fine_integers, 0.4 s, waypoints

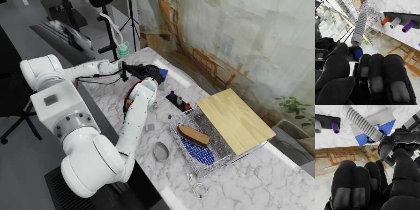R 434 155 296, 2 90 -44, -100 2 0, 33, tips -2 -122 194, 17 -154 192, 11 -119 114, 15 -111 103, 21 -115 96. L 436 186 259, -1 -98 -20, 100 -1 0, 27, tips -29 137 201, -21 163 200, -11 118 119, -7 114 105, 2 117 92. Camera 42 -428 964, 37 47 -80, 79 -61 0
43428,15549,29638,-15161,15545,9483,3255,-158,-12187,19376,1666,-15420,19165,1060,-11912,11354,1475,-11093,10284,2075,-11467,9610,43603,18629,25939,13633,13588,-11130,2712,-2869,13662,20120,-2068,16318,20003,-1118,11804,11892,-719,11440,10522,190,11727,9204

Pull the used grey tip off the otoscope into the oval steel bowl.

43370,17136,28135,-15216,15553,9479,3545,-86,-12215,19363,1694,-15349,19111,1059,-11912,11353,1469,-11096,10278,2074,-11468,9608,43601,18608,25946,13641,13590,-11132,0,-2902,13649,20127,-2095,16362,20018,-1118,11804,11892,-719,11440,10522,188,11730,9201
